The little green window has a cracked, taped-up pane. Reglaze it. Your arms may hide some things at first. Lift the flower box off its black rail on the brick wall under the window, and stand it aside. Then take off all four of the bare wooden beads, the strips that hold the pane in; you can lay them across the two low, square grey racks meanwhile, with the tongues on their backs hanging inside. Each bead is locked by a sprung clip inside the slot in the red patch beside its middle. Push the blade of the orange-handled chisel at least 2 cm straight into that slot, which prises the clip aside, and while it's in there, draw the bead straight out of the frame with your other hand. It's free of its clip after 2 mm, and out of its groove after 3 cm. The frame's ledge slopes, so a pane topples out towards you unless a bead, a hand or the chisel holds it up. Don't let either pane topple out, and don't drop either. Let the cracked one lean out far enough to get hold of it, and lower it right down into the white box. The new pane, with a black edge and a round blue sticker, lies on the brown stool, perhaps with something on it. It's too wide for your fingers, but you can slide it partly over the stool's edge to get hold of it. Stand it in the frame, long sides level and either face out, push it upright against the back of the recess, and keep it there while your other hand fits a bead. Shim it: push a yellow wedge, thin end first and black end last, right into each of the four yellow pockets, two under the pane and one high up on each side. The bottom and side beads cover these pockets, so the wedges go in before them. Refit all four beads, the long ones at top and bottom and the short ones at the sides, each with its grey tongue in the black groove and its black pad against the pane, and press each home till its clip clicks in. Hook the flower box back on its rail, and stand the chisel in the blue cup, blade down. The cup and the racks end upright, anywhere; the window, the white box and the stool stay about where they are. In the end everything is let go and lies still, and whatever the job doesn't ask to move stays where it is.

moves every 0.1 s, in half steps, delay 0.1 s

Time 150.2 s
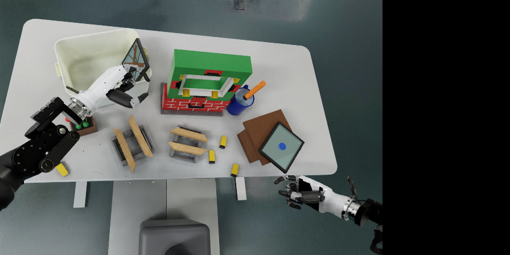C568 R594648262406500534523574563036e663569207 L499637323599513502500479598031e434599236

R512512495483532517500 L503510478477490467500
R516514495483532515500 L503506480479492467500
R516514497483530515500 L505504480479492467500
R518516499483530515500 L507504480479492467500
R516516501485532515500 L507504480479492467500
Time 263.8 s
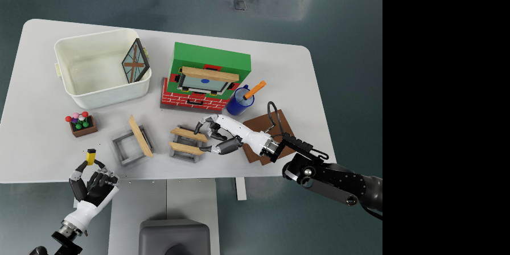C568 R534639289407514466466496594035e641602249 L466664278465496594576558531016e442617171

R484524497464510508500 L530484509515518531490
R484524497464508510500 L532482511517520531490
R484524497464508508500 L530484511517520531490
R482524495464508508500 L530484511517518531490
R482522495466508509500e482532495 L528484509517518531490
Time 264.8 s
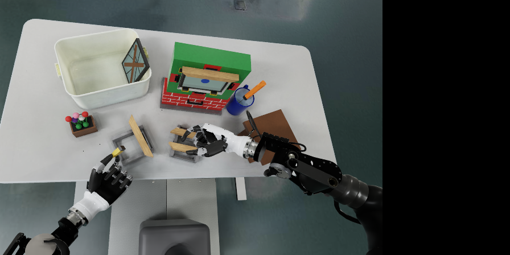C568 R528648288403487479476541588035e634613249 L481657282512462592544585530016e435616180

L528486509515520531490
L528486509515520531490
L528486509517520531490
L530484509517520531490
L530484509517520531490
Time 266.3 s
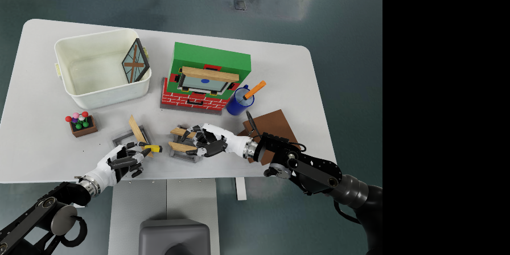C568 R528647288403487479476541588035e634613249 L504649286584472547492579561016e428611199

L532482505521520527490
L532482505521520527490
L528484505519518527490
L518486505513510517490
L514488505513508513490
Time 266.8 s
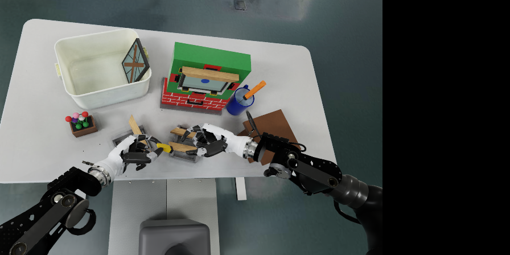C568 R528647288403487479476541588035e634613249 L511646287595488529486565574016e428610207

L514494503513510517490
L516490505511510515490e497488526
L510492504508506508490
L506490506508506508490
L508494502508506510490
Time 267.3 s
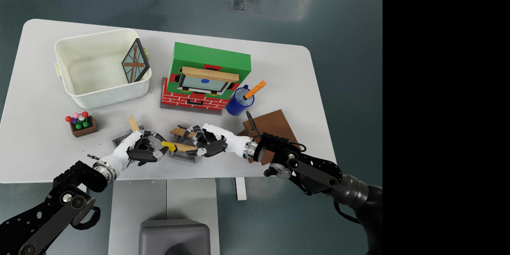C568 R528647288403487479476541588035e634613249 L514644288598496521484557581016e428608211

L510492502509508512490
L510492502510508510490
L510492502508506508490
L506496500504504504490
L504498500e498492508
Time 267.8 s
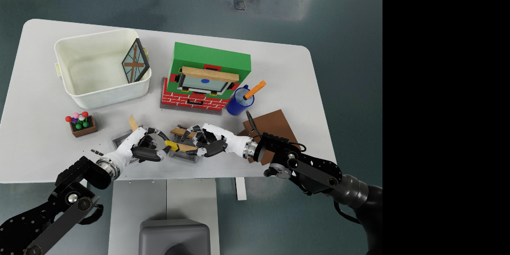C568 R528647288403487479476541588035e634613249 L516643288599504516484550585016e428607214

Le498492506
L498498504
hold
hold
hold
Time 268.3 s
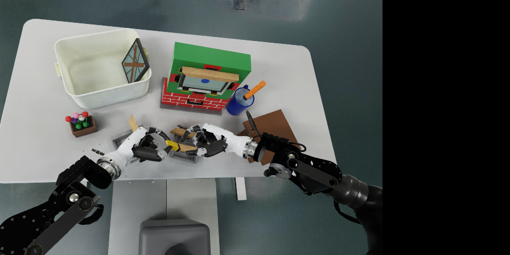C568 R528647288403487479476541588035e634613249 L516643288599504515485549586016e428606215

hold
R496502502504494504500
R490504502508488508500
R488504499504492506500
R486502497
R486498495
R488498497
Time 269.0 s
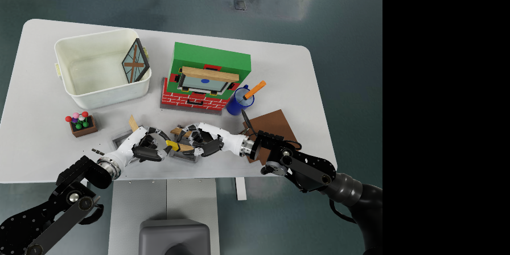C568 R525648287405484474469537588035e632614250 L516643288599504515485549586016e428606215

R486498497
R484498495
R492500498
R498500498
hold
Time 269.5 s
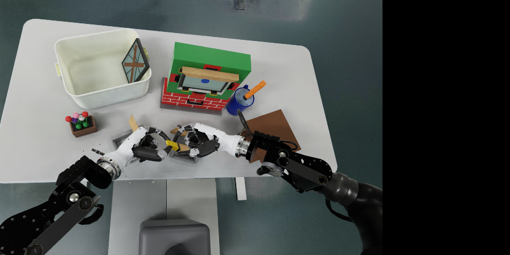C568 R522647287405484474469537588035e630615251 L516643288599504515485549586016e428606215

hold
R500502500500500498464
R500502500500500498464
R500500502500500500487
R500500502500502500487
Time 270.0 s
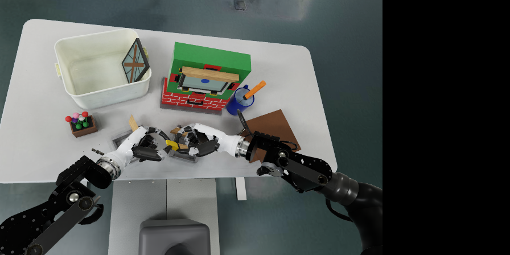C568 R522647286405484473469537588017e630615251 L516643288599504516485549586016e428606215

R500500502500502500487
hold
hold
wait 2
L500500500500500500525
L500500500500500500525
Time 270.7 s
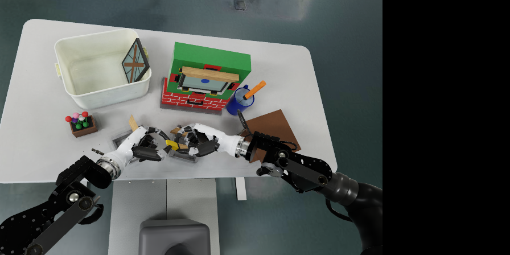C568 R522647286405484474470537588017e630615251 L516643288599504516484549586017e428606215

L500500500500500500516
L500500500500500500505
hold
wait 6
R518494511488508501490 L472498495498498498500
R533486523474518505490 L444498492496496496500
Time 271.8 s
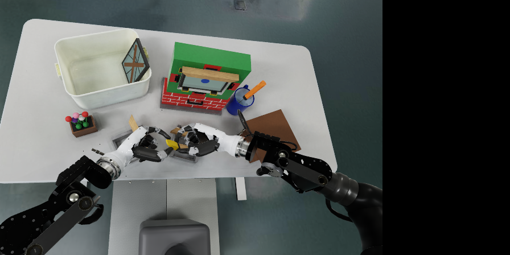C568 R523647287404483475471539587017e631615251 L515642288599503515485549586032e427606214

R541480534472524507490 L452508494489490487500
R541482532472522507490 L476514499479486477500
R541482530470522507490 L492510502477486473500
R539480530470524507490 L496508504479486471500
R539480530472524507490 L498508504479486471500
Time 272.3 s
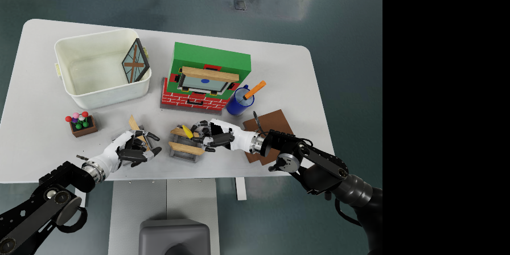C568 R532642294403474500484561578017e636613248 L509643287596488525488563576032e426603209

R539480528472522505490 L498508504479484471500
R541480528472522505490e522472497 L496506506481484471500
R539478528472524507490e522468499 L496508506479484469500
R541478532474524505490 L496508504479484469500
R541476528474522507490 L496508504481484471500
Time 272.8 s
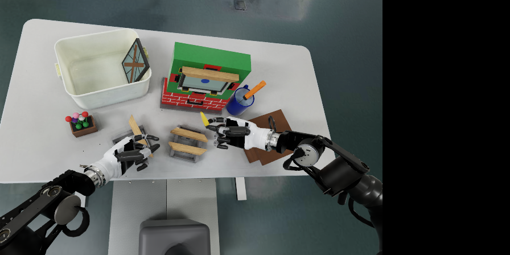C568 R541637301408473528495580560017e641609246 L508644289585469542498579562032e427608206

R541476528472522507490 L496508504481484471500
R541480526472524507490e518466499 L496508502481484469500
R539478530472524507490e518460503 L498510502481484469500
R541478532474524505490 L498510502481484469500
R537478534474524505490 L498508502481484469500
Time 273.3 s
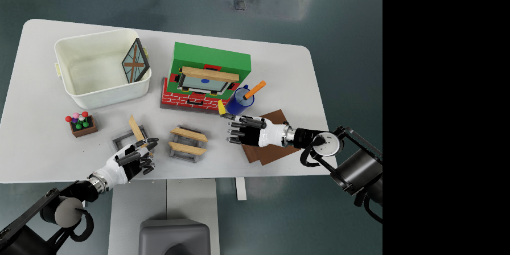C568 R551632307418478553499593537017e645603245 L507646289568457560513587548032e430614201

R535482534474524507490 L496510502481484469500
R531480533476524507490e504466508 L498510500481482469500
R529480533476524507490e504460510 L498510500481482469500
R518482541488514501490 L498510500483484467500
R504490542 L498510502483482467500
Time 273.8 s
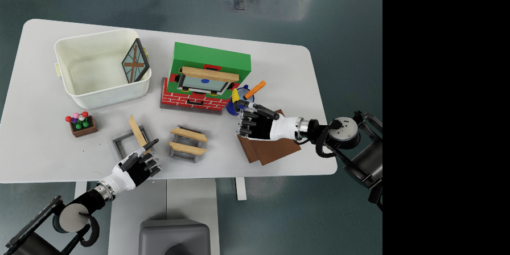C568 R558628315432488572498599514017e646597247 L506647290545452576532587537032e434620197

R497496524 L498510500481482469500e517518485
R498496508e498474508 L498510500481484469500e515516487
Re502468504 L498510500483484471500
R504492506 L498512502483482471500
R502492506 L498512502481480469500
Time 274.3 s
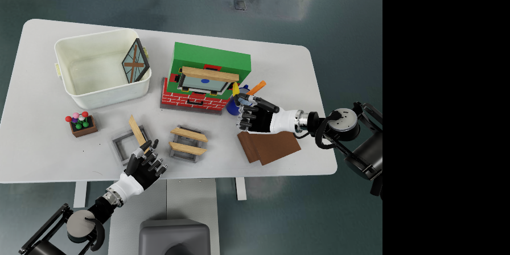C568 R558628319432489573498599513017e644593249 L505649290519456588550581530032e439625193

R502496504 L498512502481480469500
Re500472504 L500512500481482469500
Re500466504 L500512500481482469500
R504492506 L498512502483482469500
L498514502483482471500
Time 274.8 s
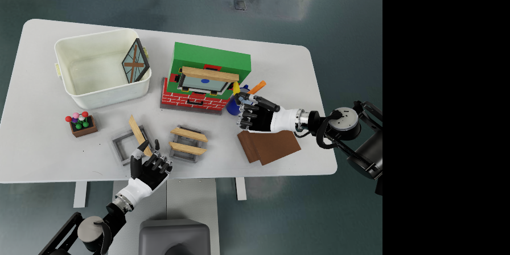C568 R558627319432489573499599514017e644589250 L505652291493470595567569527032e446630188

R502504498 L498514504481482471500
Re498472504 L500512502481482469500
Re498470504 L500512502481482469500
R500494502 L500514504481482469500
L498512504483480469500
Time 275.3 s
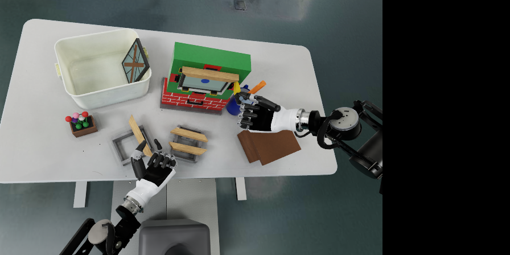C568 R558627319432489573499599514017e644586250 L503655292471491595579554529032e453635184

L498512504483480471500
L498512504483482469500
Re496478504 L500512504483482469500
Re496478504 L500512504483482471500e520510503
R500496502 L500512506483482469500e514510509
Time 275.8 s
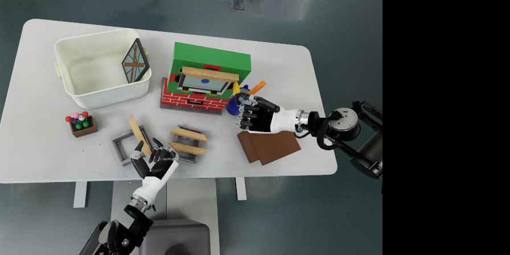C568 R558627319432489573499599514017e644585250 L502659293456516588586536536032e462638181

L496510508483480471500
R502504500 L498508506483480471500
L502502502493488482500
L500504502493490484500e489500514
Re496484502 L498512500489490481500e483500519
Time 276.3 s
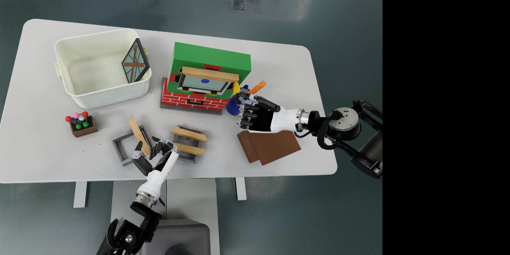C568 R558627319432489573499599514017e644583251 L502662294450538578587521545032e467641182

Re496482502 L496504504493492488500
R500496502 L500506502493490486500
L502508502491488482500
L502508500489488481500e489502520
L500504500494494490500e479500519
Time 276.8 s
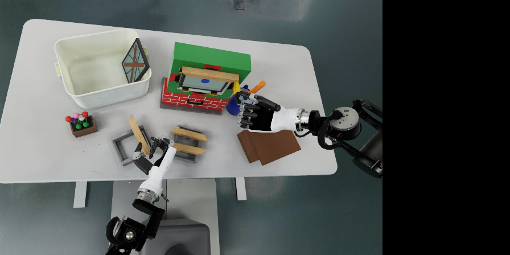C568 R558627319432489573499599514017e643582251 L501665294450553569584512552032e467641184

L496496506
hold
hold
hold
R498500504
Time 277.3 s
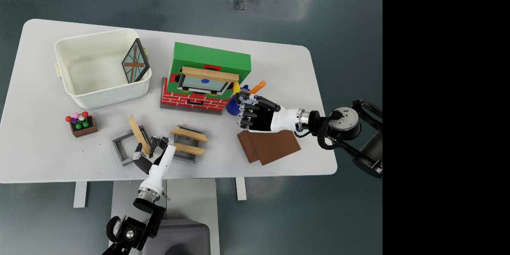C568 R558627319432489573499599514017e643581251 L501665294450555567584511553032e465641186

R496500510498504500490
R495500518
R497498520
R497500514
R497500512
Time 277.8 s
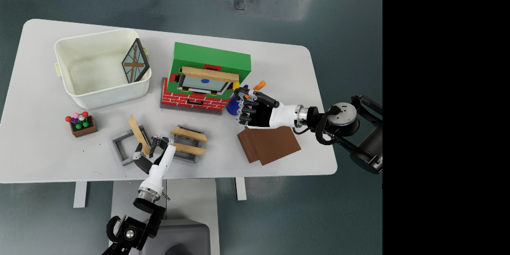C568 R558627323434489574499599513017e641581253 L501665294450554567584511553032e465641186

R497500514
R497500512
R497502512
R497502514e488488509
R497500512e488488507
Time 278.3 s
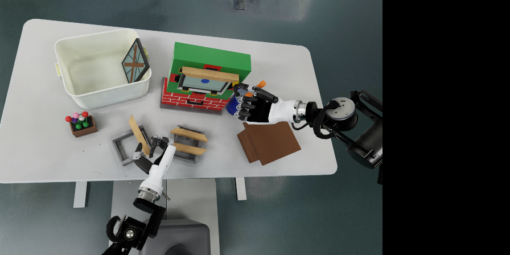C568 R557627326434489574499599513017e639582254 L501665294450554567584511553032e465641186

R500498506
hold
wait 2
R500502500500498500517
R500502500500500500517
R500502502500500500512
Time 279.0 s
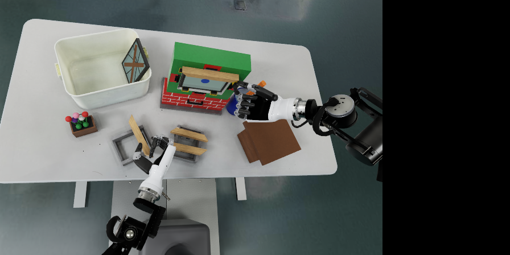C568 R557627327433489574499599513020e638580255 L501665294450554567584511553032e465641186

R498502498500500500505
R500500500
hold
hold
R502502500
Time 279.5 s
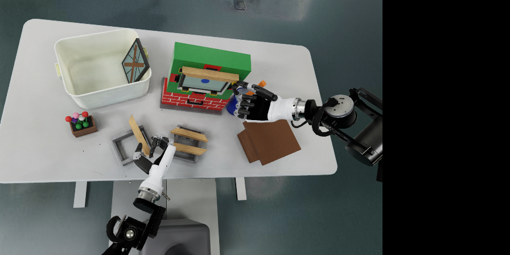C568 R557627327433489574499599513025e638580255 L501665294450554567584511553032e465641186

R502504500
R500504500
R500504500
R500504490
R503504482
R503504478
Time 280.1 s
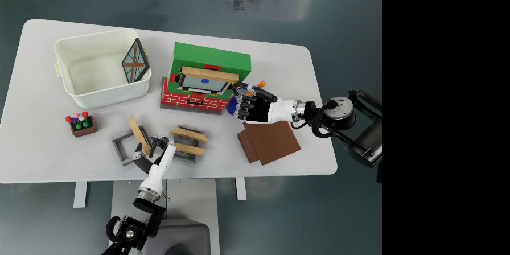C568 R557628326433489574499599514025e639581254 L501665294450554567584511553032e465641186

R503502484
R498500492496508510500
R496500498491518520500
R494504494489522522500
R494506494487522521500
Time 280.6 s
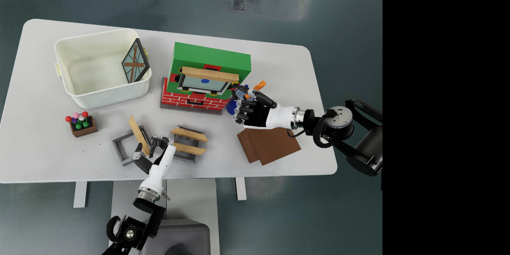C568 R557627324441486580491599511025e642583252 L501665294450554567584511553032e465641186

R494504494487520521500
R494504494489520520500
R492502494489522520500
R492502494489522522500
R492504494493510514500
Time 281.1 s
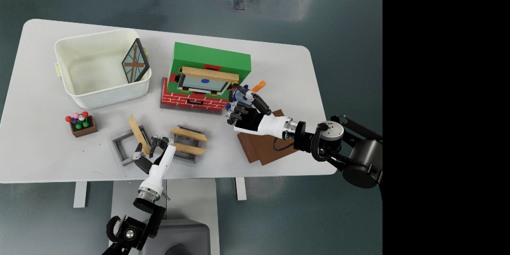C568 R556627323462485591473596504025e644588251 L501665294450554567584511553032e465641186

R496506494
hold
hold
hold
R498500500500500500473
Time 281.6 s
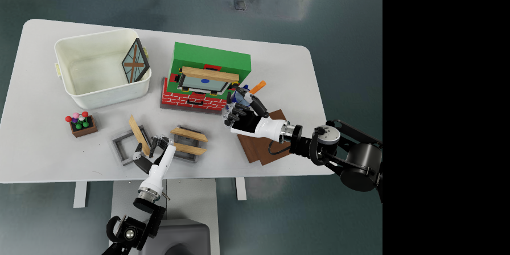C568 R555628322465486592470595503025e644590250 L501665294450554567584511553032e465641186

R498500500500500500473
R498500500500500500494
hold
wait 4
R502500510
R501500520
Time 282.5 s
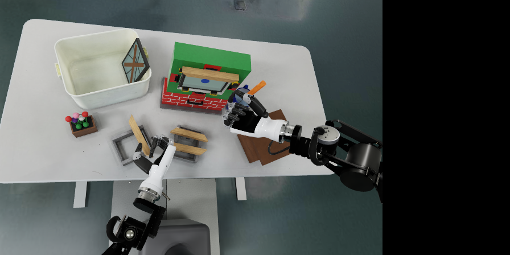C568 R555628323465486593469595503000e644590250 L501665294450554567584511553032e465641186

R499498518
R497498512
R499498512
R499498512
R499498514
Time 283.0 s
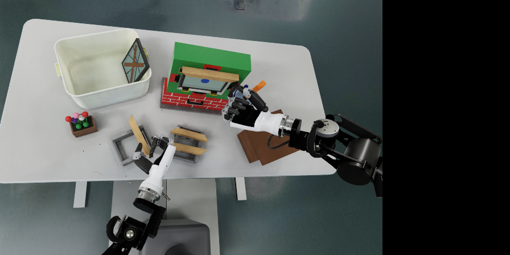C568 R555627327465486593469595503000e642590252 L501665294450554567584511553032e465641186

R497498514
R499498514
R499498514
R500500510
R500500508
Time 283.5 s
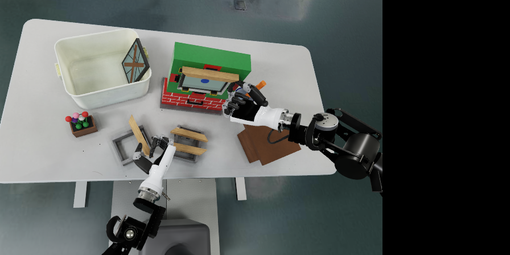C568 R555627330465486593469595503000e640590253 L501665294450554567584511553033e465641186

R500500508
R500500506
hold
hold
hold
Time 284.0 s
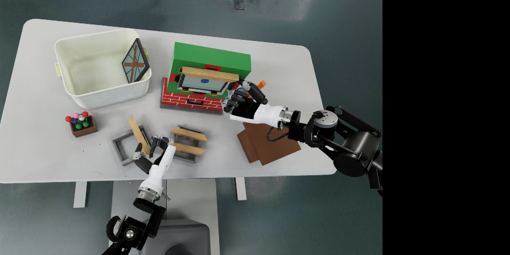C568 R555626331465486592469595503000e639590254 L501665294450554567584511553033e465641187

L490508508492502490500
L479518517483502477500
L477520521485502479500
L483518517491502486500e471494525
L485518513492502490500e469492523
L488508509496500496500
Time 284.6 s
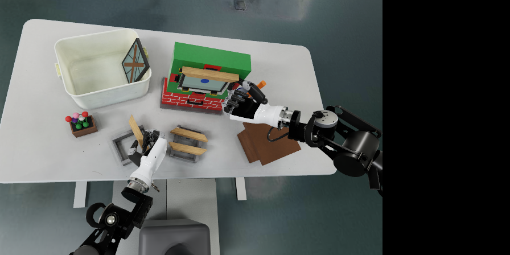C568 R555627331465486592469595503000e639590254 L498670298461569561586503551033e461641190

L494508506
L496512504
L498512504
L500510504
L500510504e490496510
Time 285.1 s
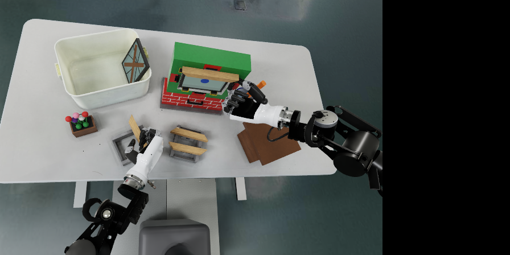C568 R555627331465486592469595503000e639590254 L496672299462570560586503551033e459640192

L500510502e488496509
L492508506
L496506504
hold
hold
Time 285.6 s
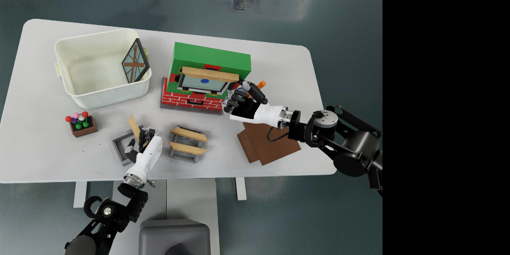C568 R555627331465486592469595503000e639590254 L496674300462570560586503551033e458640193

hold
hold
L500500500500500498465
L500500500500500498465
L498500500500500500485
L500500498500500500485
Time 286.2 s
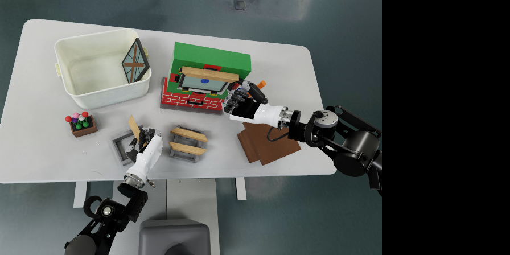C568 R555627331465486592469595503000e640590253 L496674300463570560586502551019e458640193

L500500498500500500485
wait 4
R503502476500502500540 L500470500
R504502452500502500540 L500440500
R500498450500498502535 L500440502
R526498463500500504517 L506462506504506506490
R553500470502504504509 L510478508507512514490
R567504473502504504500 L514480511509516516490
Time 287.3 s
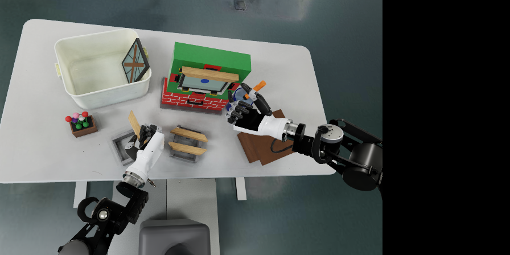C568 R559627323467485593469595505045e645590249 L496664300462568562587504549018e456639195

R543504480 L508486506506512510490
R547504482500502504500 L508490506508512510490
R555502478500502506500 L512494507509514514490
R571506479500506504500 L512494509509516518490
R547502484 L508494508505510512490
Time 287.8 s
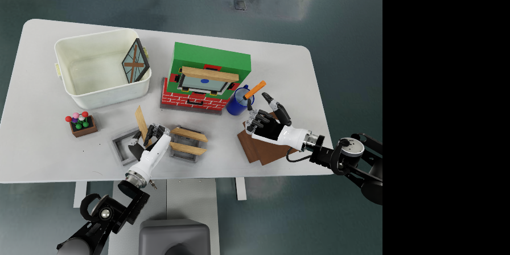C568 R574628319470483594467594507046e654588239 L499662301463559572592512538018e452637197

R545504482500504502500 L508496508507510512490
R555502478502504504500e524498457 L514496507509516514490
R569506477e526494449 L514496507509518516490
R541504484 L516492511513520523490
R514502495 L519492513515524525490
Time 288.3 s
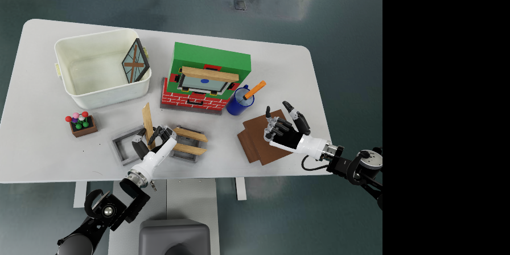C568 R589629315474482595466594509046e659586230 L503660303466548581594522527018e449635201

R496496496 L521492515515526525490
R494496496 L521492515515526527490
R494496496 L523490515515526527490
R494496498 L523488515517526525490
R496498498 L523488517517526525490
